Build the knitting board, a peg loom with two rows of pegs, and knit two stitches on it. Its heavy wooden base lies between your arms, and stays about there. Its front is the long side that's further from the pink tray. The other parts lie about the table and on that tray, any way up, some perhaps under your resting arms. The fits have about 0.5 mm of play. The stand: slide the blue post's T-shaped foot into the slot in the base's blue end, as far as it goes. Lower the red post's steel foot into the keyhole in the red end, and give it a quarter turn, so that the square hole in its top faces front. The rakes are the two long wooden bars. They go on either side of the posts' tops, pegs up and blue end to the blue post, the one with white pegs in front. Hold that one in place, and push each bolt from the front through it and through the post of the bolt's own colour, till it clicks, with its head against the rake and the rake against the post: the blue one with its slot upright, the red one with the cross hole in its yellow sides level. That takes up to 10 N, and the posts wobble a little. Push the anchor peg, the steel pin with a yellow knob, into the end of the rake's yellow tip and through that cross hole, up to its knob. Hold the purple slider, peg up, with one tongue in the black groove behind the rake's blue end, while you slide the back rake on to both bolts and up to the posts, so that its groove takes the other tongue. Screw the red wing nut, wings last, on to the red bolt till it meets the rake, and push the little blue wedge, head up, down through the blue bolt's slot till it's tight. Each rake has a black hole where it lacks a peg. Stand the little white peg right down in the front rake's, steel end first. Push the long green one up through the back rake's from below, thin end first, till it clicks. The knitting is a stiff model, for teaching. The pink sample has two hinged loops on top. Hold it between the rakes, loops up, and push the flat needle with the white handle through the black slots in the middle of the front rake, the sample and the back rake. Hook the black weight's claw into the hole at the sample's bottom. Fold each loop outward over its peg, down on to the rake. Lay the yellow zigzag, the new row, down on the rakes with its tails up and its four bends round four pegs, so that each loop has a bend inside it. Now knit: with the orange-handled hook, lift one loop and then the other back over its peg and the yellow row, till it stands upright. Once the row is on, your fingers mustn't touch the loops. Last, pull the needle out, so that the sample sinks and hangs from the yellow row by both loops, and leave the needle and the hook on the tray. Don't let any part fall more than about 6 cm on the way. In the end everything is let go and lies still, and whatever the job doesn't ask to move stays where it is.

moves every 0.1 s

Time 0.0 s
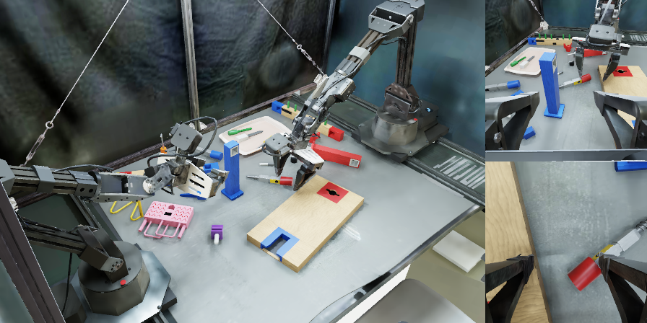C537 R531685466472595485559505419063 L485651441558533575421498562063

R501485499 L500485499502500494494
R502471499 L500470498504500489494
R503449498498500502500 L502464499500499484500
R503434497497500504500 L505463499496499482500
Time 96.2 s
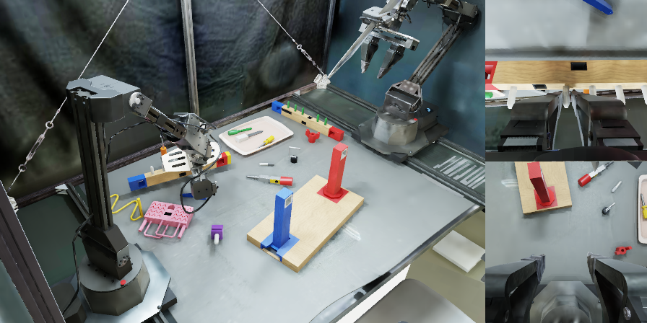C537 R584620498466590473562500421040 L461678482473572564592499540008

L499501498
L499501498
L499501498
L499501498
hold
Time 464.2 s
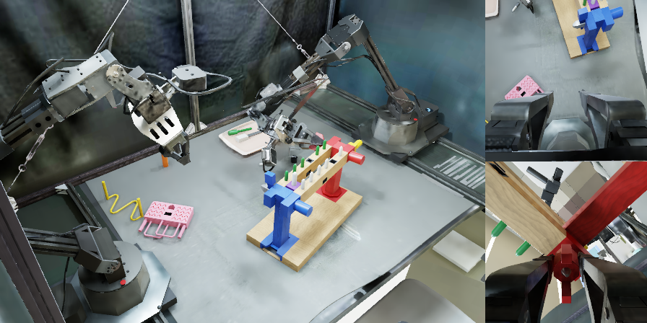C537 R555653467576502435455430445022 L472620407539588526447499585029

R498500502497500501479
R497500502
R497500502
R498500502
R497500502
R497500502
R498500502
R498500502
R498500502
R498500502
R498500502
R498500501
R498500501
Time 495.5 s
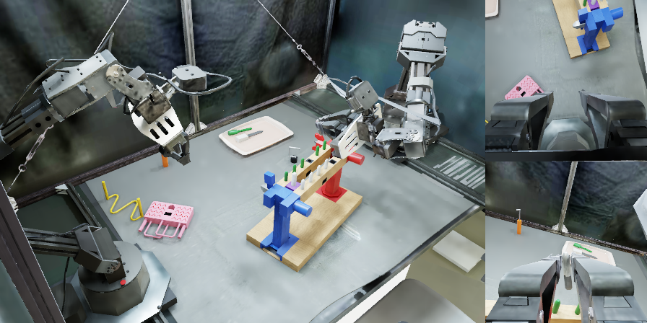C537 R545627451432518571432518429008 L472620407539588526447499584029

R524498478498495523494
R520507484498495518494
R515513489499496513494
R510514494500498509494
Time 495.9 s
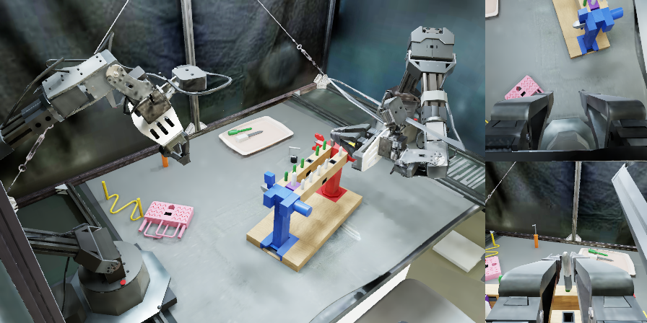C537 R552631445425507566434502425008 L472620407539588526447499584029

R507512496500499507494
R504510499500499505494
R502508501501500503494
R501508501
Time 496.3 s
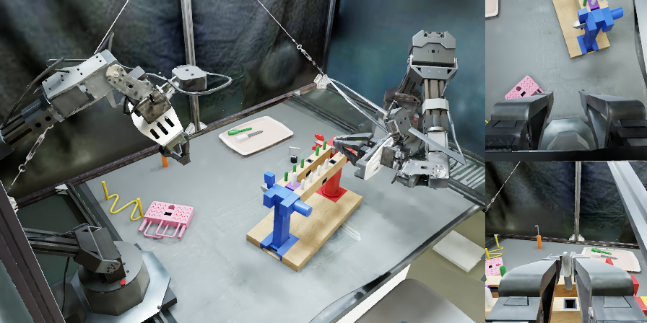C537 R553635444424504565435498424008 L472620407539588526447499584029

R501508502
R501507502
R501507502
R501506501
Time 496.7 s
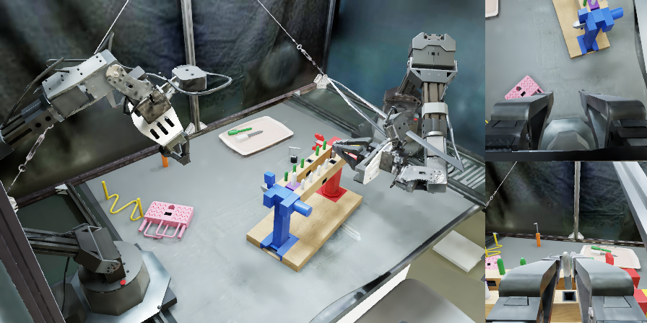C537 R553638444424503565435498424008 L472620407539588526447499584029

R501503502
hold
hold
hold
hold
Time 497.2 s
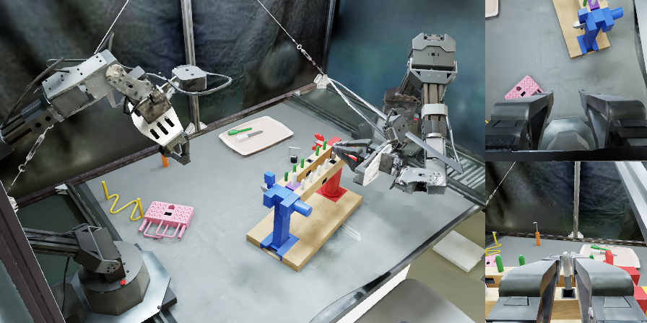C537 R553639444424503565435499424008 L472620407539588526447499584029

hold
hold
R500498500
hold
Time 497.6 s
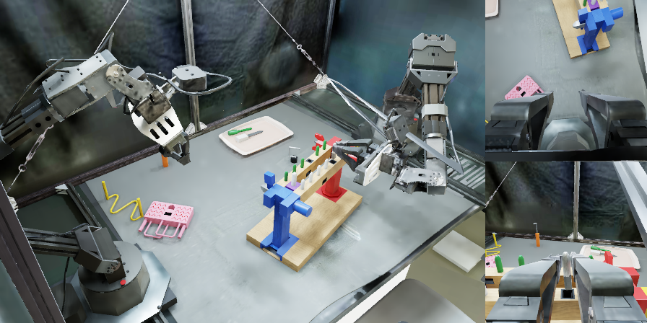C537 R553638445424503565435499424008 L472620407539588526447499584029

hold
hold
R500500500500501502494
R500501500501501502494
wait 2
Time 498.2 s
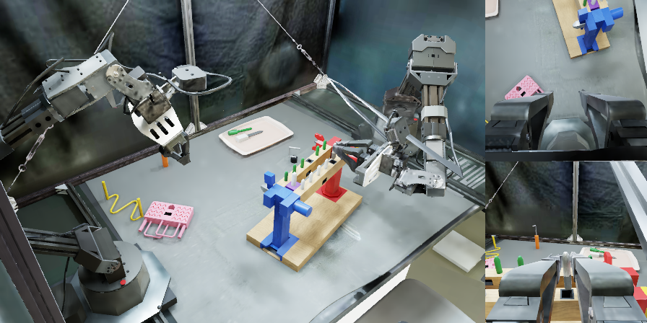C537 R553639445425501566434498425008 L472620407539588526447499584029

hold
hold
R499502499
R499504499
R498503499
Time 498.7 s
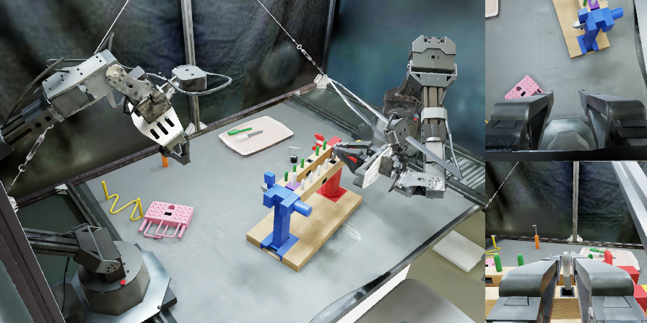C537 R553639444425500566434499425008 L472620407539588526447499584029

R499501500
hold
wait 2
R499502500
R499506500
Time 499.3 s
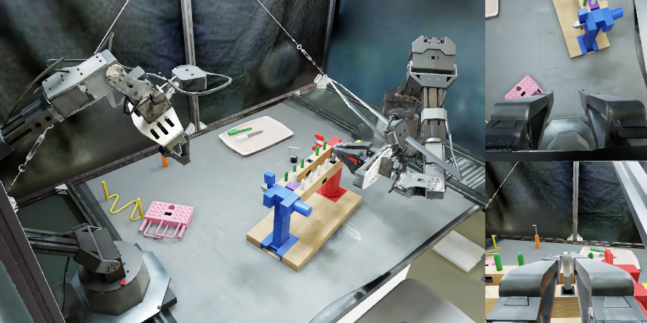C537 R553640444425500566434498425008 L472620407539588526447499584029

R499507501
R499508500
R499509501
R499508501
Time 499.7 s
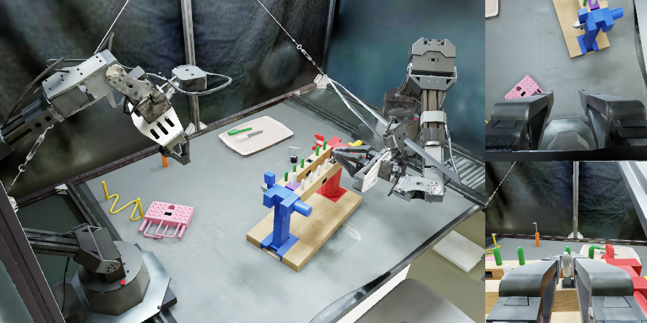C537 R553642444425500566434497425008 L472620407539588526447499584029

R499505501
R499504501
R500504501
R499503501
R499504501
R499504501
R499504501
R499504501
R499503501
R499503501
R499503501
R499503501
R499503501
R499504501
R500506501
R499509501
R499508501
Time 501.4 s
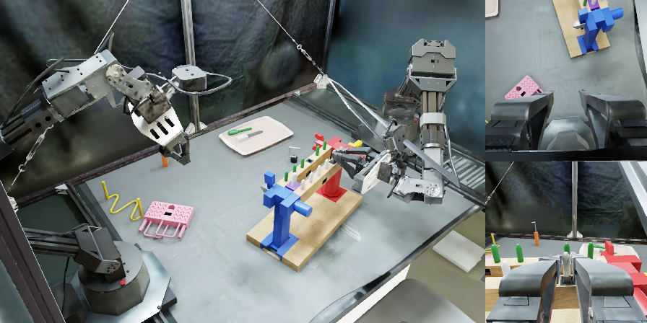C537 R554643444425500567434497425007 L472620407539588526447499584029

R499509501
R499510501
R499509501
R498507501
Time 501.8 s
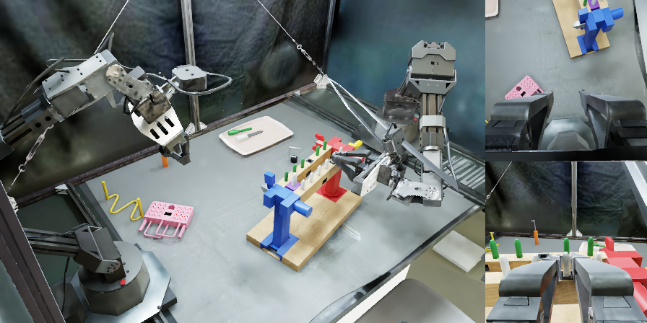C537 R554645444426500567433497426007 L472620407539588526447499584029

R498505501
R498504501
R499504501
R499504501
R499504501
R498504501
R498504501
R499503501
R499504501
R499504501
R498504501
R499503501
R499504501
R499503501
R499502501
R499502501501500500518
R499502501501500500518
R499501501501500500513
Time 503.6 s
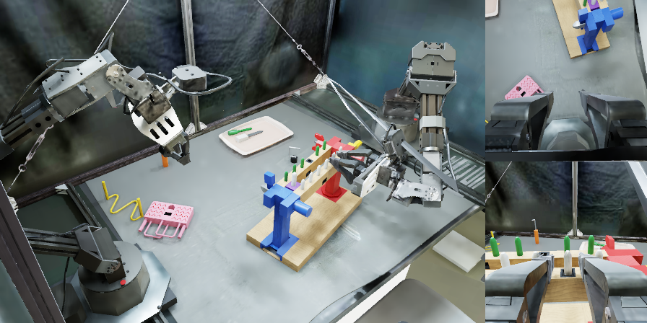C537 R554646444425500566434497425023 L472620407539588526447499584029

hold
hold
hold
R499502501
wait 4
R509501493
R518500485
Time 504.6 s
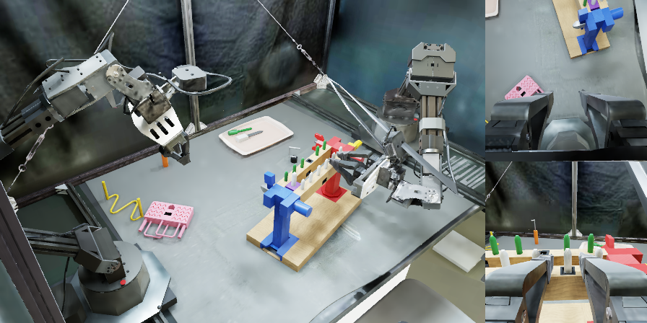C537 R554646443426499567433498426024 L472620407539588526447499584029

R519489485497501497500
R516477489493501495500
R500475506493505490500
R486472519494507485500
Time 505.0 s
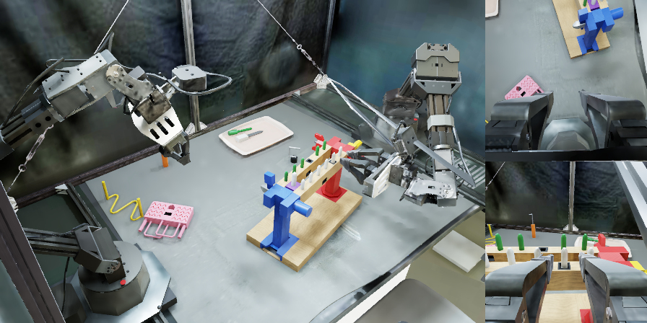C537 R558642442428507569431503427024 L472620407539588526447499584029

R484477519495506488500
R479483524496507486500
R479487526496507483500
R478489529497506480500
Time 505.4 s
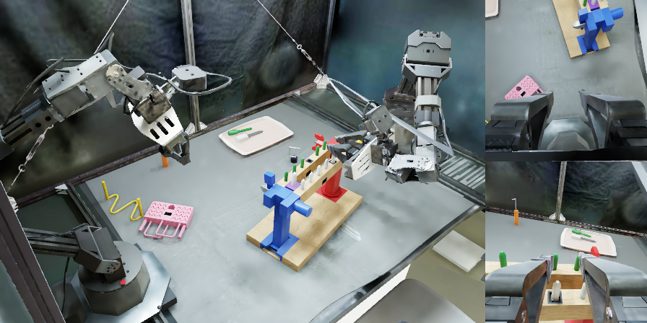C537 R551639450436521574428516433024 L472620407539588526447499584029

R477490532497506479500
R479495533497505478500
R480496532497504479500
R482498531496503479500
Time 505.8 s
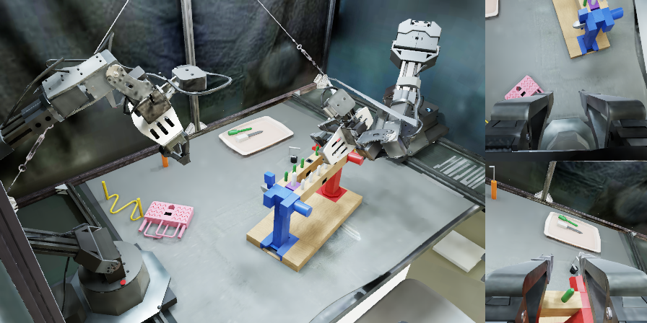C537 R544639461449537577431536437024 L472620407539588526447499584029

R484499531496502479500
R485500531495502479500
R486501530494501479500
R487502529493500479500
